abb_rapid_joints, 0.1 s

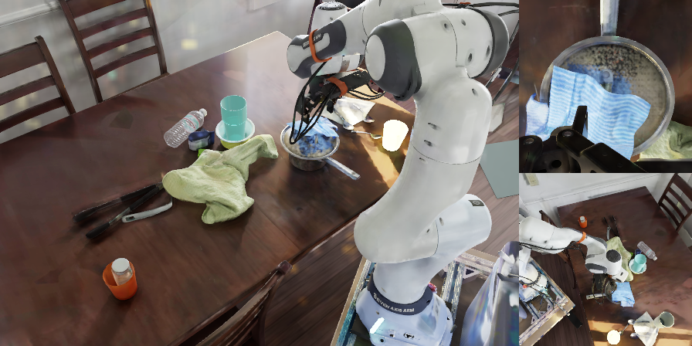R joints -53 8 2 -125 0 132 -20, 346 -423 224, -2 0 -100, 50 87 -1, 88. Camera 63 586 1060, 29 -63 -72, -90 -43 1
MoveAbsJ [-52.6,7.7,2.1,-125.2,-0.2,132.4,-19.6], vmax, fine, tool0;
g_MoveTo 88.0;

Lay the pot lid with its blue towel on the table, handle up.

MoveAbsJ [-54.3,9.7,2.1,-123.4,1.4,133.2,-22.2], vmax, fine, tool0;
